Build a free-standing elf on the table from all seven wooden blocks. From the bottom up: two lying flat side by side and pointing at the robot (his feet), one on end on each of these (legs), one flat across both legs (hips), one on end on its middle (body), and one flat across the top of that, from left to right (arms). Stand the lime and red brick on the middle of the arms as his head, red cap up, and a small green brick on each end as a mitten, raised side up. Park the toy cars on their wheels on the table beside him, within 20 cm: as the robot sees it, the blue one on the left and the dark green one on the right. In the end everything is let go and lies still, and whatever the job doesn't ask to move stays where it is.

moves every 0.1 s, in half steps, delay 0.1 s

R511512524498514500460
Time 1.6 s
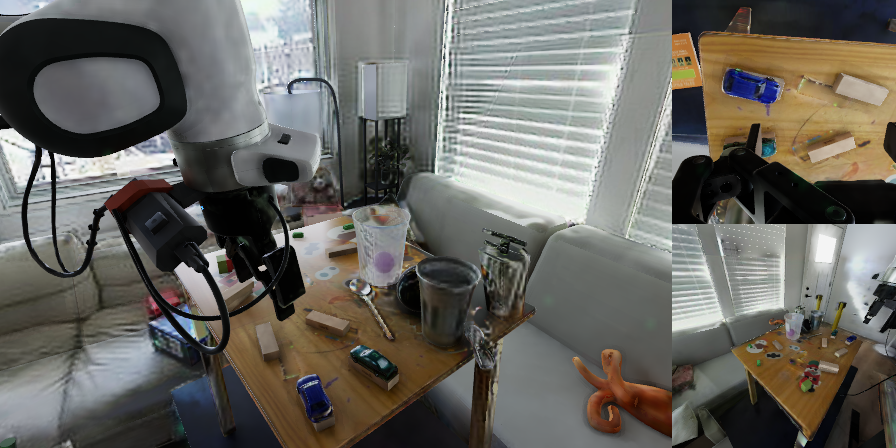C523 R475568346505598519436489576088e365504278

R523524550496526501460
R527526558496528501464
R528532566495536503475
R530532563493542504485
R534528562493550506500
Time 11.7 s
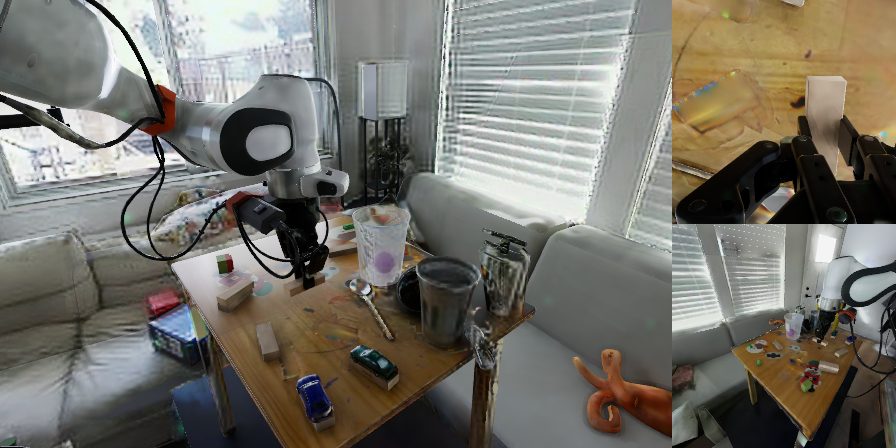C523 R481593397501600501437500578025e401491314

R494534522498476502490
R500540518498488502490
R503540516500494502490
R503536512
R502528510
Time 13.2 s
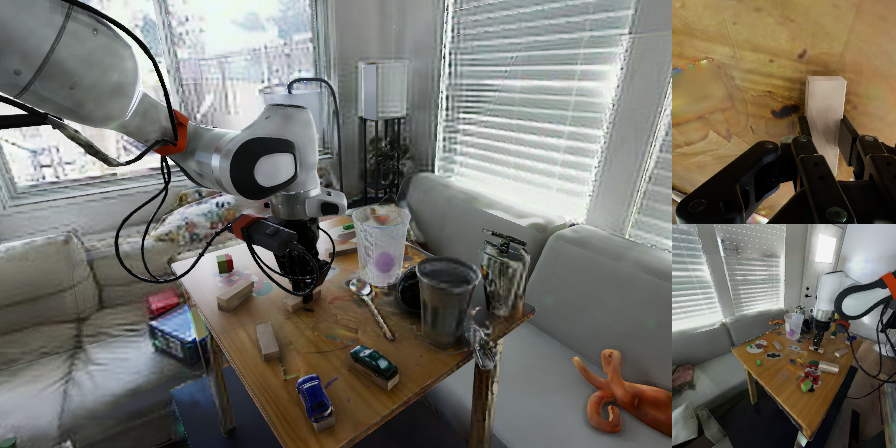C523 R480603401500600500427500569025e406492318

R500504502
hold
hold
hold
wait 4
R502500498500500500531
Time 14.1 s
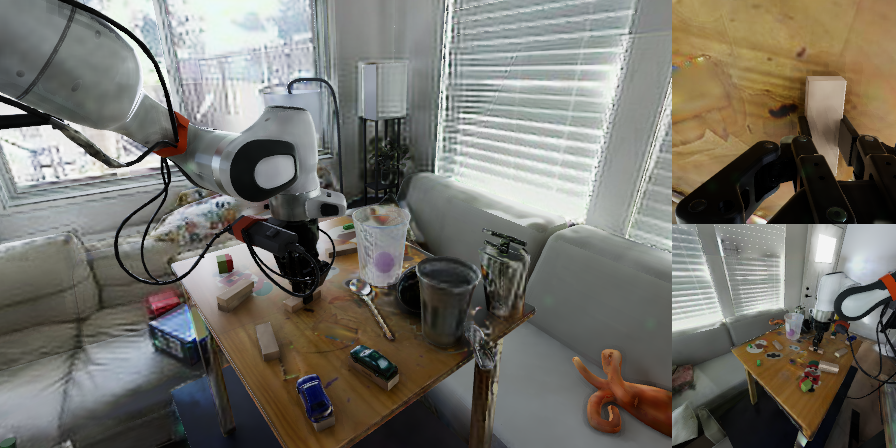C523 R479604401500600500427500568025e406492318

R502500498500500500531
R502500498500500500531
R502500500500500500521
R500500500500500500512
hold
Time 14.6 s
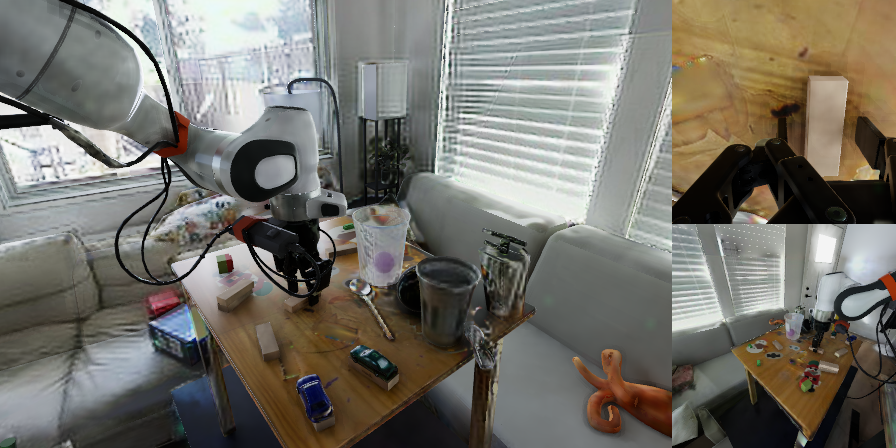C523 R480604401500600500427500568054e406492318

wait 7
R502474498
R502450498
R509432486500484500500
R513420473498468500500
R519426453498456502500
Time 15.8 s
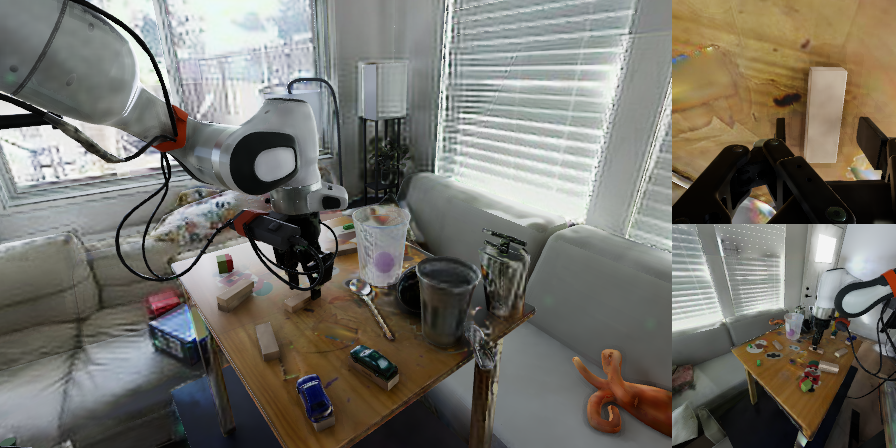C523 R481600401501600501424500565056e405492317

R524436440498450502500
R529450433497448503500
R530458430497448503500
R530462430497448505500
R530464430497446505500
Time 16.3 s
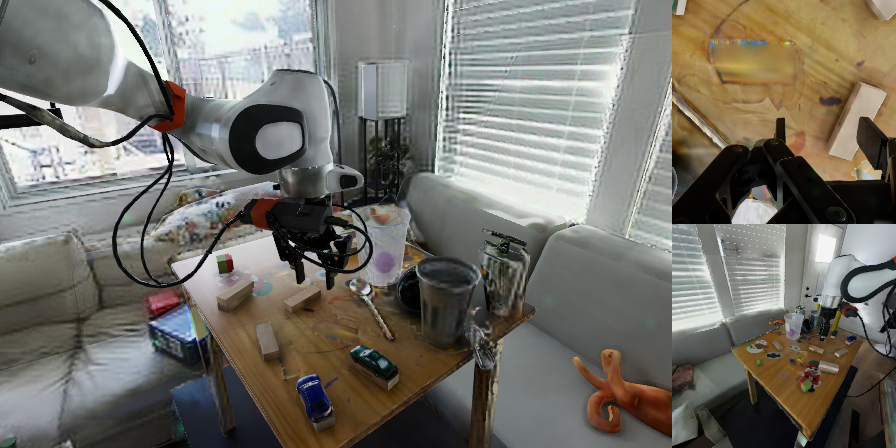C523 R487591391502600501408501538056e401491313

R530466430497446503500
R532466430498446502500
R530468430498446502500
R530468430498446502500
R530470430497446503500
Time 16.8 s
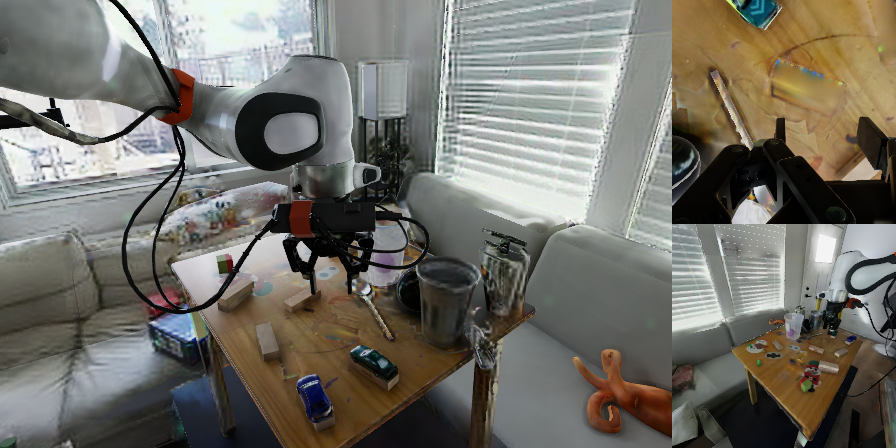C523 R495587379502600501400502505056e400491309

R530470432497446503500
R532472432497446505500
R532472432499446504500
R534474431499446504500
R532476432499446504500
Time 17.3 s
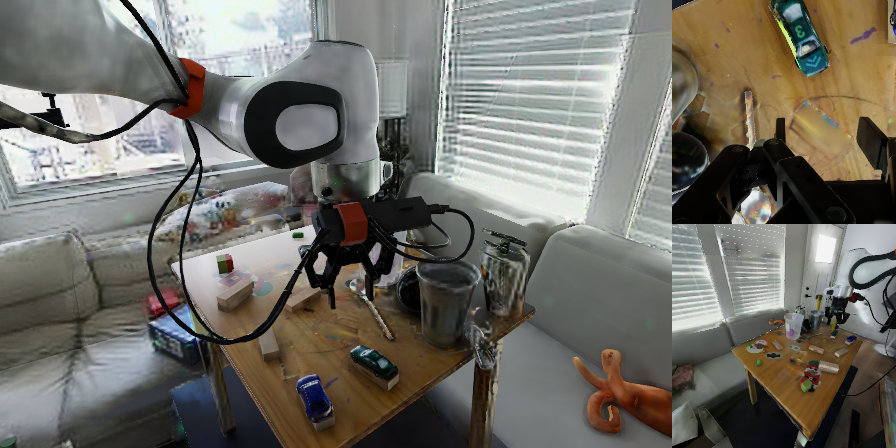C523 R503584367502600501404502471056e401491307

R520480451499460504500
R517490457499464504500
R514496462499466504500
R515500464499466504500
R511500473499476504500
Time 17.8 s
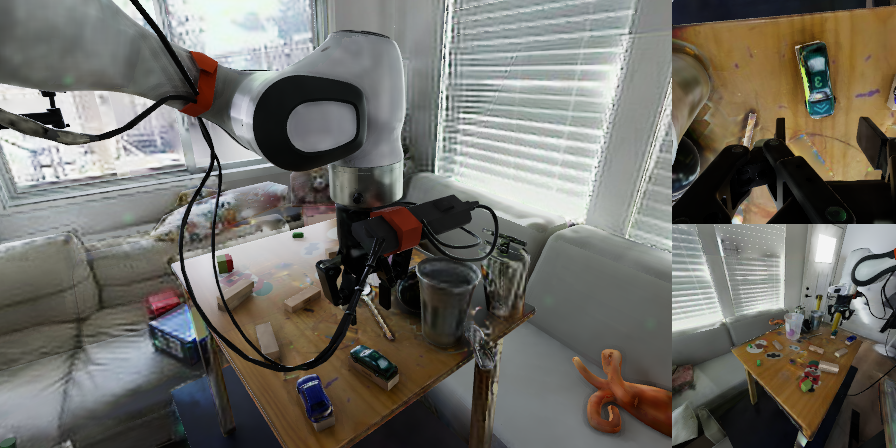C523 R508583358502600501415502447056e401491305

R506508482498480502500
R502514491497482503500
R501518496498482502500
R500522498498484502500
R502524498500486502500
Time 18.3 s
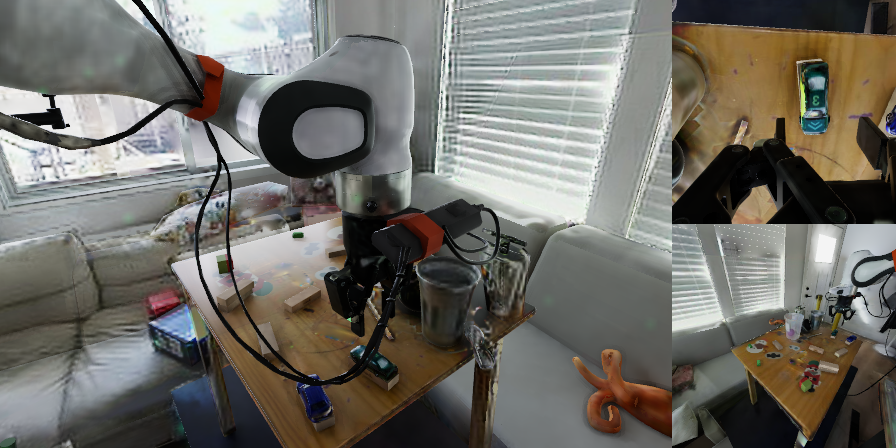C523 R509585355501600500423500437056e402491305

R502524498500486502500
R502522500502486500500
R502516500502490500500
R500510502502494500500
R500504502
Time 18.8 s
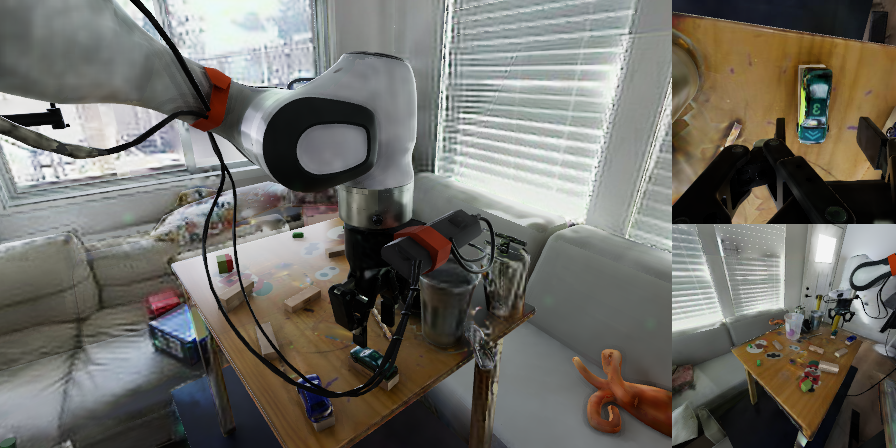C523 R509589354500600499428500431056e404491306

hold
hold
hold
R499502504
R499500504
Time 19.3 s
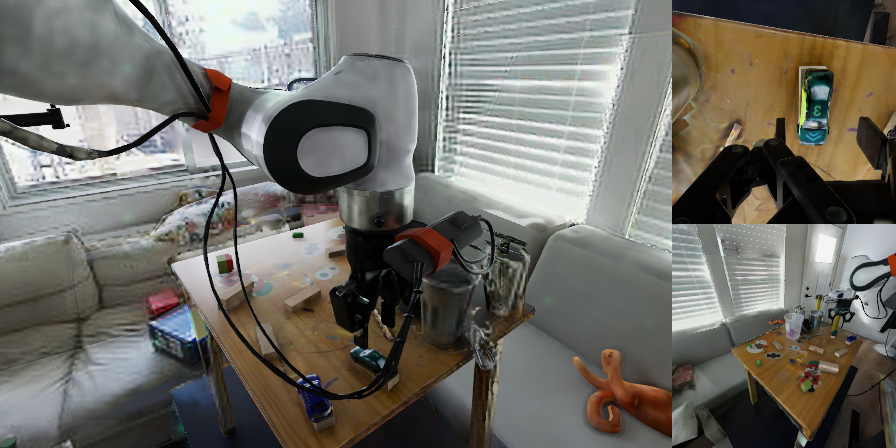C523 R509589354500600500428500430056e404491306

R498500502
hold
hold
hold
R500518500
R498532500
